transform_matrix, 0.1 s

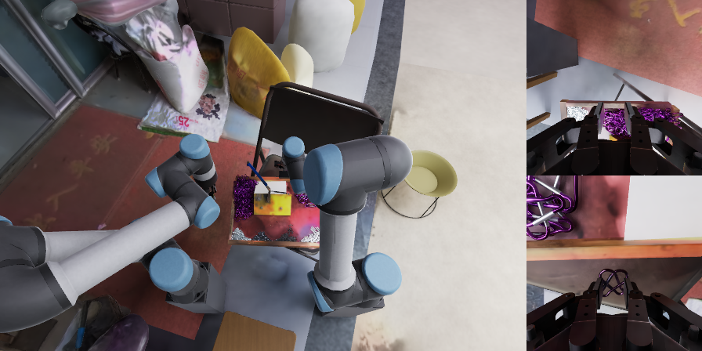R 486 -65 22, 29 -1 -96, 3 100 0, 25. L 281 229 172, 0 0 -100, 100 2 0, 26. Camera -176 13 1062, 52 3 -86, 2 -100 -2
right matrix: -0.956 0.034 0.291 0.486 0.033 0.999 -0.009 -0.065 -0.291 0.000 -0.957 0.022; gripper: 0.025
left matrix: -0.016 1.000 0.001 0.281 1.000 0.016 0.000 0.229 -0.001 0.001 -1.000 0.172; gripper: 0.026

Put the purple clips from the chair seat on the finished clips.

right matrix: -0.956 0.035 0.290 0.476 0.033 0.999 -0.010 -0.070 -0.290 0.000 -0.957 0.044; gripper: 0.000
left matrix: -0.017 1.000 0.000 0.281 1.000 0.017 0.000 0.229 0.000 0.000 -1.000 0.172
